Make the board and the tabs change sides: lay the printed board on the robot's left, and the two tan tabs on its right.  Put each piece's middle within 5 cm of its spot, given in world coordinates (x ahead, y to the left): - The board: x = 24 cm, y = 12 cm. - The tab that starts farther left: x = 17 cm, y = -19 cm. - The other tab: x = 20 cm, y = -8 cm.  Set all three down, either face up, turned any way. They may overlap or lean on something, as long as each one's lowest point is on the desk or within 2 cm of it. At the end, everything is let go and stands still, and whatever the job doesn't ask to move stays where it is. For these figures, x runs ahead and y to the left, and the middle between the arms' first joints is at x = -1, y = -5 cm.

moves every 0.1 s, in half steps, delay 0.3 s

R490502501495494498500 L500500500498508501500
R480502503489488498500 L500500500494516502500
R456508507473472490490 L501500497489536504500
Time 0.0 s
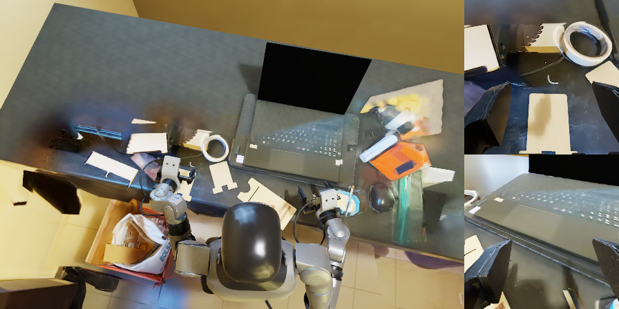C570 R559755316475532591597503526080e559736232 L455758335521565573597496475080e461746267

R436510511463460485490 L503498497484552508500
R418516509452450478486 L507500496481568511500
R411522505447448474491 L511500494477576512500
R408528498445446464487 L508502493477580514500e429434529
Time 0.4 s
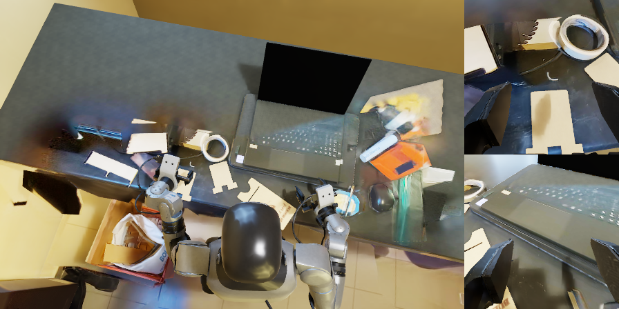C570 R553755318464544582592500540071e565735239 L455758335531571564591497459080e454742268

R411534493445446458491 L503502490481580517500e437430532
R413546479446452449491 L503502490483578519500
R414558466444458443495 L508502491485580518500
R409566445442460437500 L499500492491578524500
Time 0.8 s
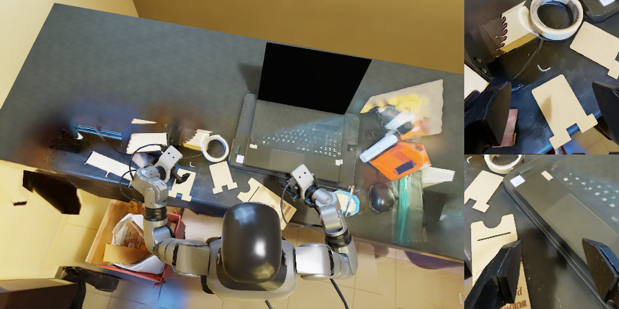C570 R539755321452567557575498566057e575732260 L456758335544581539568499427080e444734273

R403566434444464435500 L494500489494580525500
R408562434447470433500 L495498491498580526500
R430556450461476431500 L496498493500580525500
R456538471475486447500 L493500492502578525500
